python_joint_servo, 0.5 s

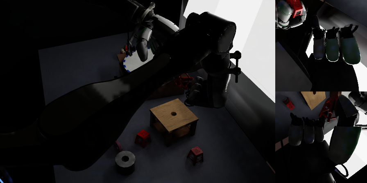R joints 13 -77 98 -4 -74 1, 505 -114 244, -9 92 -38, -53 28 80, 26, tips 30 99 69, 32 47 74, 19 75 5, 35 73 -7, 50 72 -24. L joints 5 -70 77 -22 18 22, 481 -11 242, -23 -97 0, 91 -22 -34, 57, tips 37 -120 67, 38 -38 71, 19 -76 8, 34 -74 -5, 46 -74 -24. Camera 222 -608 667, 25 73 -64, 95 -32 0
right.servo_j([0.226, -1.339, 1.708, -0.065, -1.299, 0.021])
right.gripper.move(0.026)
right.move_thumb(0.030, 0.099, 0.069)
right.move_index(0.032, 0.047, 0.074)
right.move_middle(0.019, 0.075, 0.005)
right.move_ring(0.035, 0.073, -0.007)
right.move_little(0.050, 0.072, -0.024)
left.servo_j([0.086, -1.226, 1.349, -0.382, 0.315, 0.392])
left.gripper.move(0.057)
left.move_thumb(0.037, -0.120, 0.067)
left.move_index(0.038, -0.038, 0.071)
left.move_middle(0.019, -0.076, 0.008)
left.move_ring(0.034, -0.074, -0.005)
left.move_little(0.046, -0.074, -0.024)

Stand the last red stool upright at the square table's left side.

right.servo_j([0.131, -1.231, 1.593, 0.282, -1.464, 0.733])
right.gripper.move(0.010)
left.servo_j([0.086, -1.226, 1.349, -0.383, 0.318, 0.392])
left.gripper.move(0.064)
left.move_thumb(0.038, -0.119, 0.067)
